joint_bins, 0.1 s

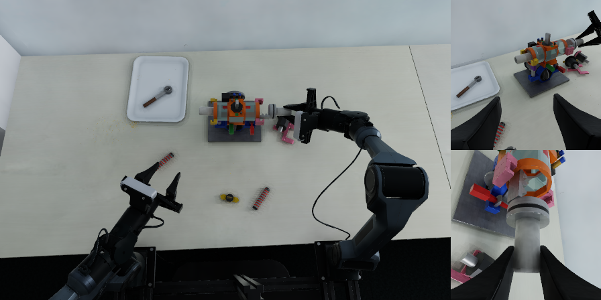R joints -1 109 -60 -93 -49 4, 423 -171 135, 50 70 -51, 72 -1 70, 24. L joints -37 37 -6 -32 -14 30, 219 177 209, 86 -45 -24, -47 -89 0, 61. Camera -5 42 993, 34 -2 -94, -3 -100 1

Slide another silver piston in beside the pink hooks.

129 128 128 129 129 128 0 128 128 128 128 128 128 156
